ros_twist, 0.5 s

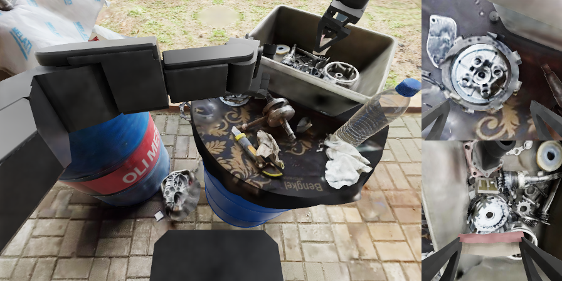R 678 -260 165, 7 10 -99, 84 -55 0, 71. L 612 -53 50, 34 -9 -94, -24 -97 1, 100. Base. Camera 219 25 448, 50 0 -87, 0 -100 0

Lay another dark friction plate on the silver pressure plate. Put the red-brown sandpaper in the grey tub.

right_twist: {linear: {x: 0.005, y: 0.004, z: -0.118}, angular: {x: 0.00, y: 0.00, z: 0.01}}
right_gripper: {position: 0.064}
left_twist: {linear: {x: 0.047, y: 0.053, z: 0.090}, angular: {x: -0.33, y: 0.18, z: -0.23}}
left_gripper: {position: 0.100}
cmd_vel: {linear: {x: 0.000, y: 0.000}, angular: {z: -0.003}}
